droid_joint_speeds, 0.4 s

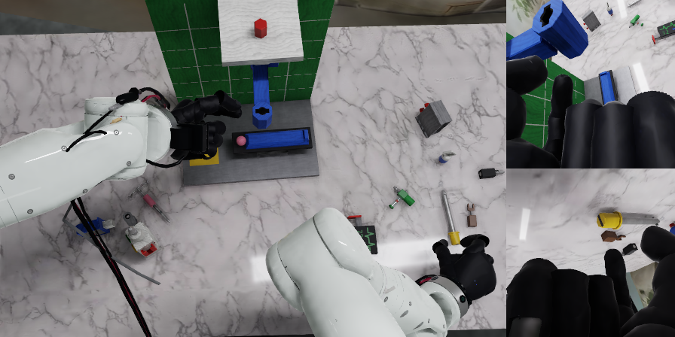R joints -16 -115 -122 -109 -165 -47 -38, 324 -424 69, 76 11 -64, -3 99 13, 27, tips -16 -139 197, -5 -168 190, -30 -137 94, -13 -136 82, 2 -128 80. L joints -16 -50 24 -102 -151 24 39, 507 -3 340, 44 -90 3, 1 -3 -100, 14, tips -27 156 181, -18 166 177, -29 139 85, -18 136 76, 1 130 70. Camera 165 -24 1124, 29 0 -96, -2 -100 0

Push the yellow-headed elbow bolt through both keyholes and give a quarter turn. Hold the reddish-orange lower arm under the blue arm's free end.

[-0.30, -0.03, -0.19, 0.17, 0.07, 0.05, -0.10, 0.66, 0.000, 0.000, 0.000, 0.000, 0.000, 0.000, 0.000, 0.000, 0.000, 0.000, 0.000, 0.000, 0.000, 0.000, 0.000, 0.00, 0.00, -0.01, 0.00, 0.00, 0.00, 0.00, 0.81, 0.000, 0.000, 0.000, 0.000, 0.000, 0.000, 0.000, 0.000, 0.000, 0.000, 0.000, 0.000, 0.000, 0.000, 0.000]
